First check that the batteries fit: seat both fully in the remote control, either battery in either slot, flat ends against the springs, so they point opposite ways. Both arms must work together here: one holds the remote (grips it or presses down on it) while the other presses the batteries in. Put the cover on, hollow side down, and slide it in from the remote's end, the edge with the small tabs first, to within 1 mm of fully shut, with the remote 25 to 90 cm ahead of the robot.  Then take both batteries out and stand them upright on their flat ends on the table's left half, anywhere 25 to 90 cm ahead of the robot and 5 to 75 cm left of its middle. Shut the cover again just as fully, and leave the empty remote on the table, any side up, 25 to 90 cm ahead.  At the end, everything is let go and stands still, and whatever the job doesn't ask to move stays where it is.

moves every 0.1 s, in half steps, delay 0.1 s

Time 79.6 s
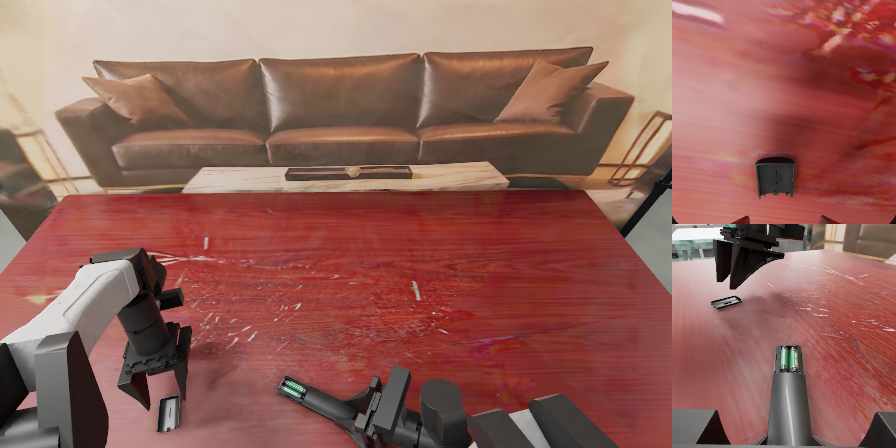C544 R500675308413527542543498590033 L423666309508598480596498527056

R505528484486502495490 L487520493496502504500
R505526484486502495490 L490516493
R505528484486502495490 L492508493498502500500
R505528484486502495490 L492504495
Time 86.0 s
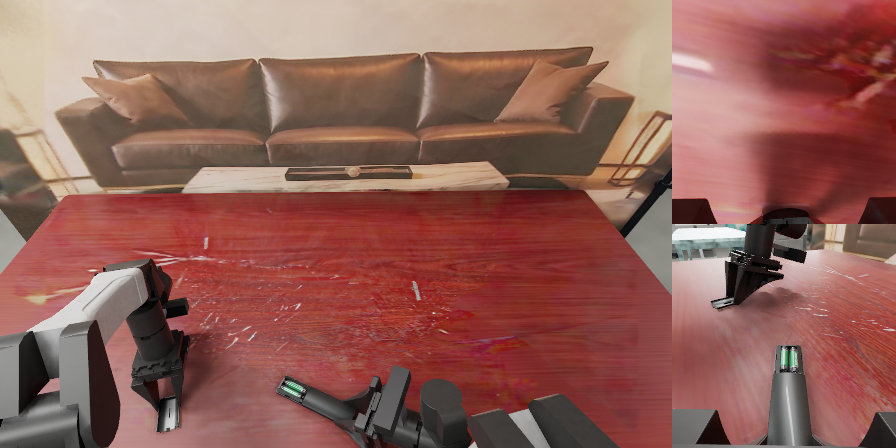C544 R500675308413527542543498590033 L420676310506597475597500525032

R505528484486502495490 L496468506506500502490
R505526484486502495490 L491434507508502507490
R505526484486502495490 L499414508508502507490
R505526484486502495490 L508398503506502506490
R505526484486502495490 L512404499513508507490
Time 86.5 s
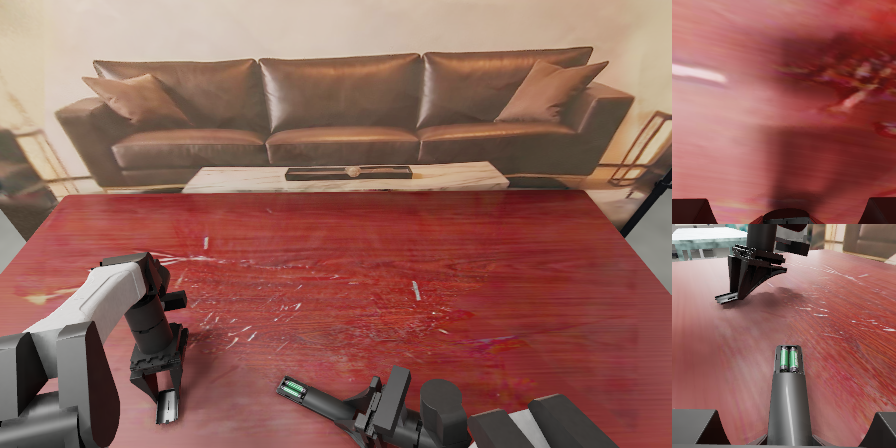C544 R500675308413527542543498590033 L419673313505598479597500525032

R505528484486502495490 L514410499521514508490
R505528484486502495490 L513412507533522511490
R505526484486502495490 L515418517543528513490
R505526484486502495490 L516428529551532512490
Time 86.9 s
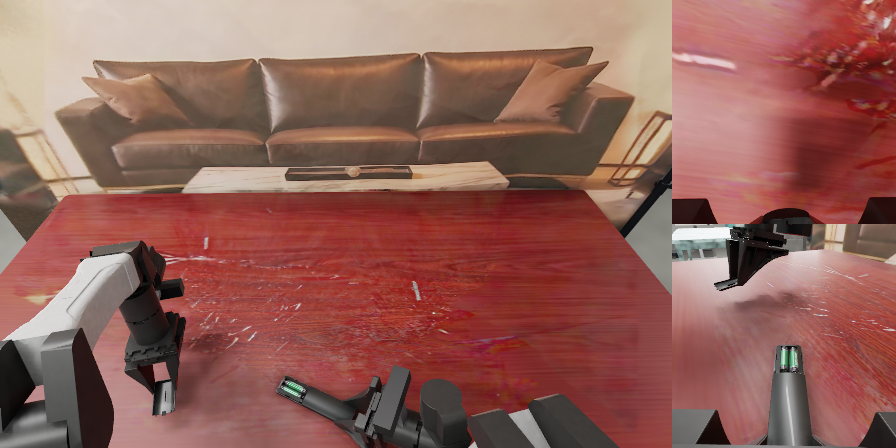C544 R500675308413527542543498590033 L420665314503599486598500522032

R505528484486502495490 L515438539555532510490
R505528484486502495490 L511446545558532509490
R505528484486502495490 L510448549560532509490
R505526484486502495490 L510448551560534509490
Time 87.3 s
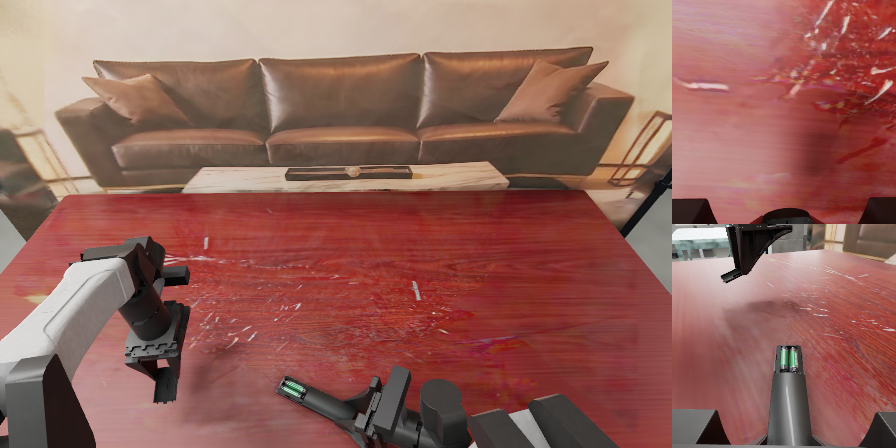C544 R500675308413527542543498590033 L421661319499599510600500508032

R505526484486502495490 L516446555562534507490
R505528484486502495490 L514446557562534503490
R505528484486502495490 L510446555562532501490
R505528484486502495490 L512446555562532499490
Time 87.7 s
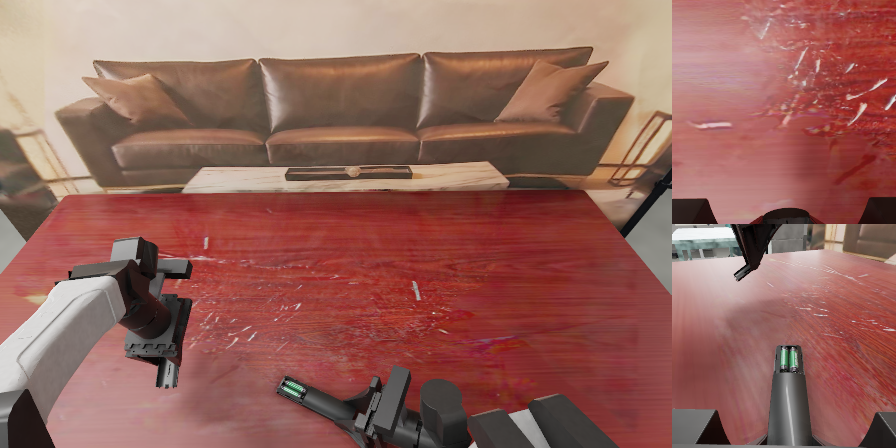C544 R500675308413527542543498590033 L421659325499595531600501497032

R505528484486502495490 L514446555562534499490
R505528484486502495490 L512444555562534497490
R505528484486502495490 L510442557564534497490
R505526484486502495490 L512442555565534495490
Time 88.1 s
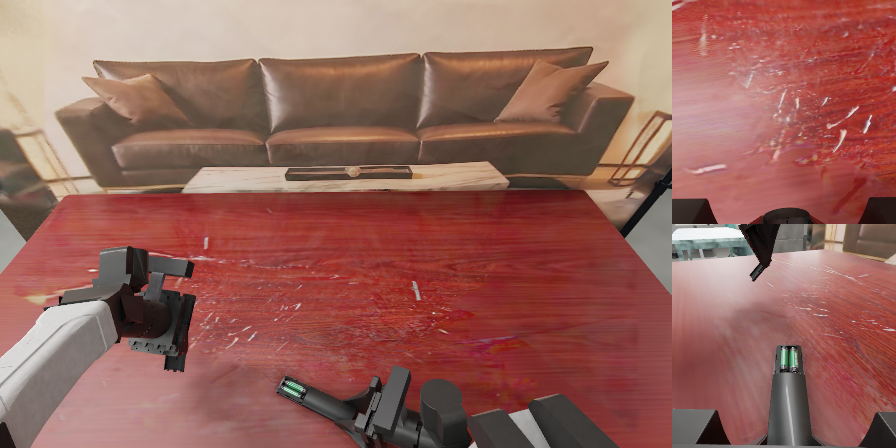C544 R500675308413527542543498590033 L423659332507585552599501484032

R505526484486502495490 L516440555565534495490
R505526484486502495490 L518454554561534493490
R505528484486502495490 L520466552557534490490
R505528484486502495490 L520464550557534488490
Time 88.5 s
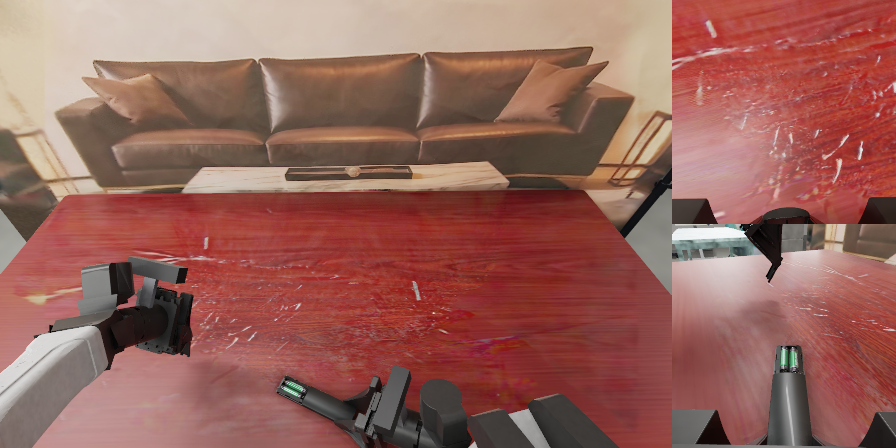C544 R500675308413527542543498590033 L423659339519571568596500473032

R505526484486502495490 L520460550557534488490
R505526484486502495490 L522462550557534486490
R505528484486502495490 L524472546553534484490
R505528484486502495490 L525480540552536482490
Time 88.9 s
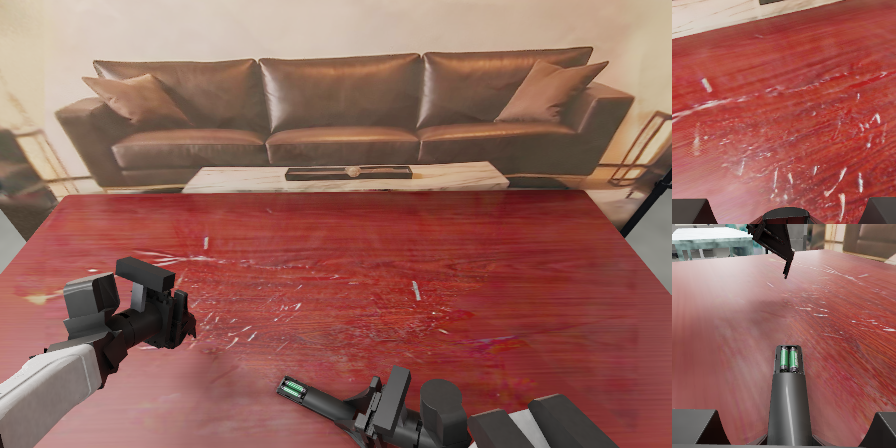C544 R500675308413527542543498590033 L424657348535547581591502460032

R505528484486502495490 L525480536550536480490
R505526484486502495490 L523466540554534480490
R505526484486502495490 L523452544556534480490
R505528484486502495490 L523452540554534480490
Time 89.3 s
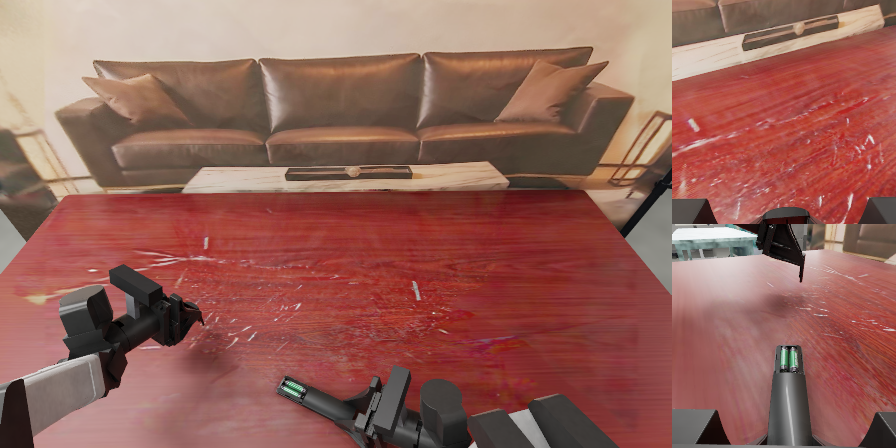C544 R500675308413527542543498590033 L425659355548528583586502449032

R505528484486502495490 L523456534552534480490
R505526484486502495490 L521460534546530481490
R505526484488502495490 L519456536543526483490
R505528484486502495490 L523462534533518491490
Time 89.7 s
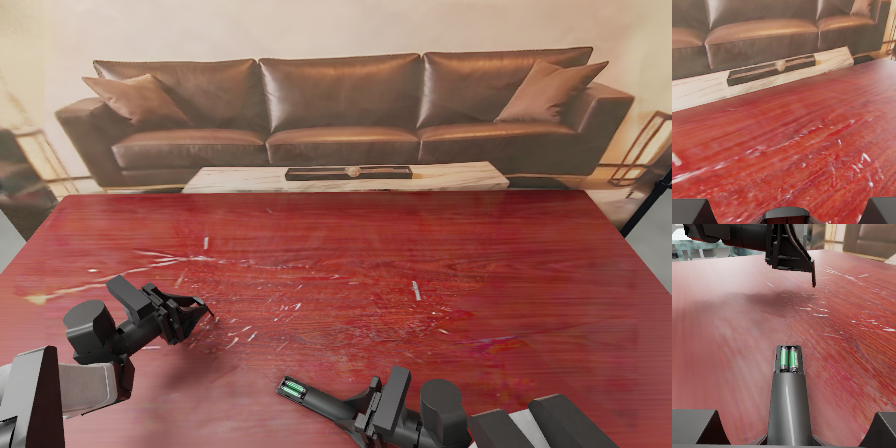C544 R500675308413527542543498590033 L427662361560507579580502439032

R505528484486502495490 L528474530524512496490
R505526484486502495490 L525484518516508499490
R505526484486502495490 L521494512508506501490
R505528484486502495490 L520504496500506498490
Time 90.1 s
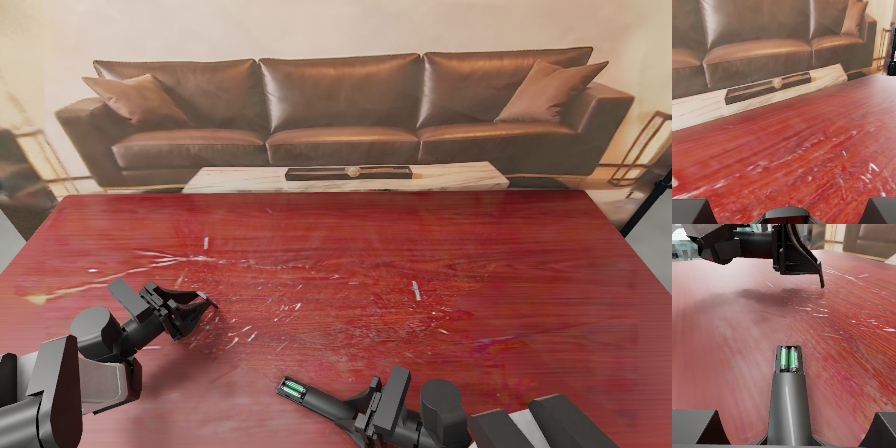C544 R500675308413527542543498590033 L427664365563497578578505437032

R505528484486502495490 L519508489498506498490
R505528484486502495490 L517508483496508498490
R505526484486502495490 L517506485496506498490
R505526484486502495490 L517508485494506498490
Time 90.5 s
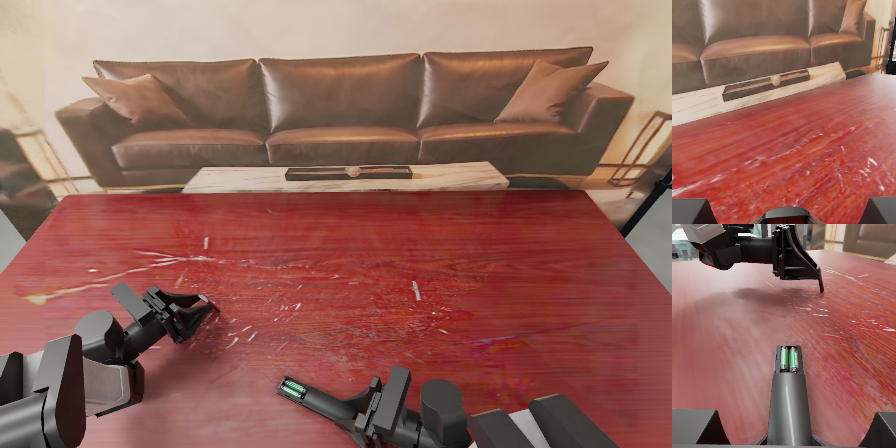C544 R500675308413527542543498590033 L428666364564498577577504437032

R505528484486502495490 L517510487494506496490
R505526484486502495490 L517516485492506495490
R505528484486502495490 L519518483490504495490
R505528484486502495490 L517512485490504495490
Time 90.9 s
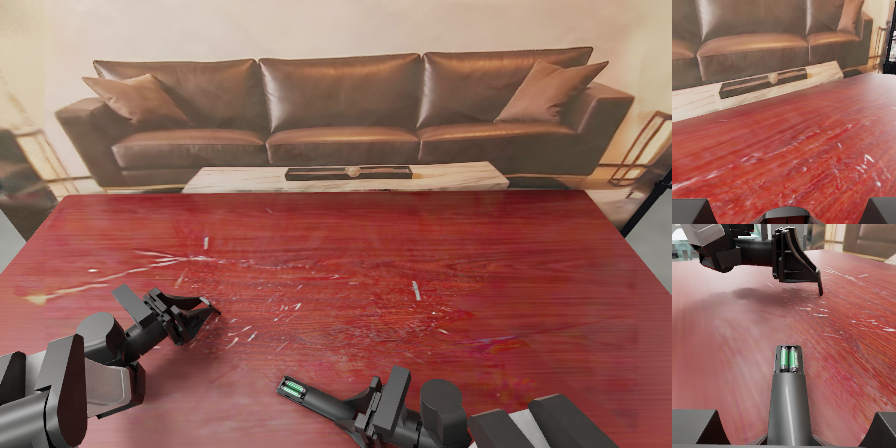C544 R500675308413527542543498590033 L428667364564498577577504436032

R505528484486502495490 L517512485490504495490
R505528484486502495490 L517512485490504495490
R505526484486502495490 L517506487492504495490
R505526484486502495490 L517498489496504498490
R505528484486502495490 L517498489496504498490
R505528484486502495490 L515498489496504498490
R505528484486502495490 L515498489496504498490
R505526484486502495490 L517498489496504498490
R505526484486502495490 L517498489496504498490
R505526484486502495490 L517498489496504498490
R505528484486502495490 L515498489496504498490
R505528484486502495490 L515498489496504498490
R505526484486502495490 L513498489496504498490
R505526484486502495490 L513498491496504498490
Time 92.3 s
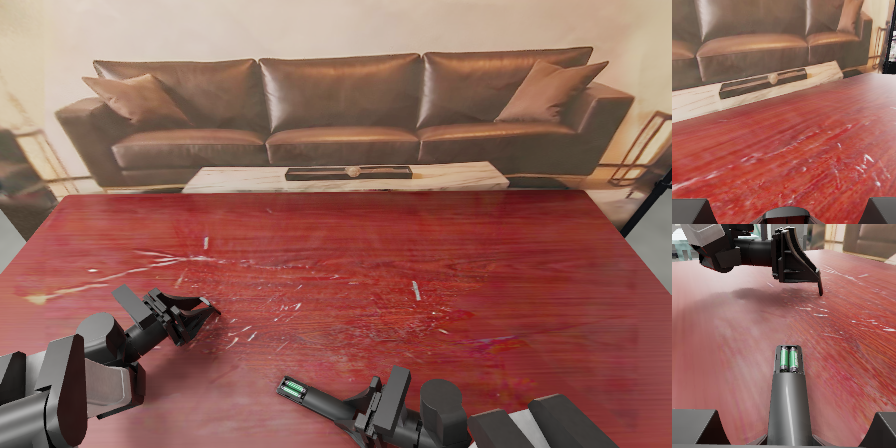C544 R500675308413527542543498590033 L428667364564498576577504436032

R505528484486502495490 L513498491496504498490
R505528484486502495490 L513498491496504498490
R505528484486502495490 L511498491496504498490
R505526484486502495490 L513498491496504498490
R505526484486502495490 L511498491
R505526484486502495490 L511498491
R505528484486502495490 L511498491
R505528484486502495490 L511498491
R505526484486502495490 L511498491494502498490
R505526484486502495490 L511498491494502498490
R505526484486502495490 L509500493494502498490
R505528484486502495490 L509500493494502498490
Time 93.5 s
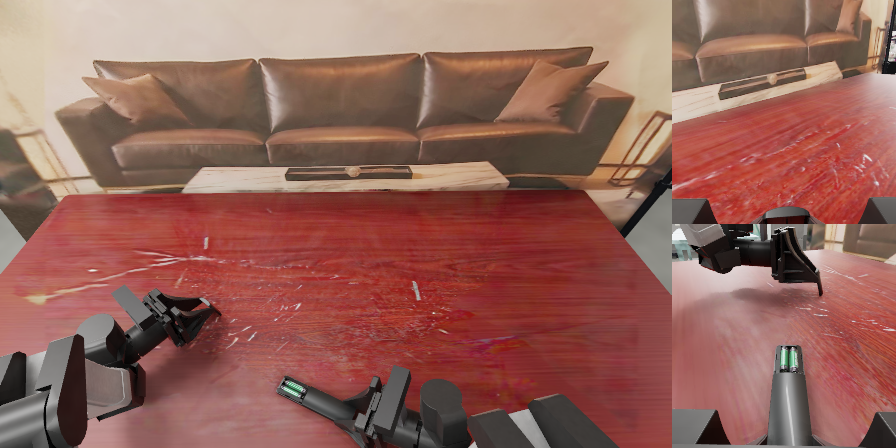C544 R500675308413527542543498590033 L428667363564497576576504436032

R505528484486502495490 L509500493494502498490
R505528484486502495490 L509500493494502498490
R505528484486502495490 L509498493494502498490
R505528484486502495490 L509500493494502498490
R505526484486502495490 L509500493494502498490
R505526484486502495490 L508500495494502498490
R505528484486502495490 L508500495494502498490
R505526484486502495490 L508500495494502498490
R505528484486502495490 L508488495492502495523
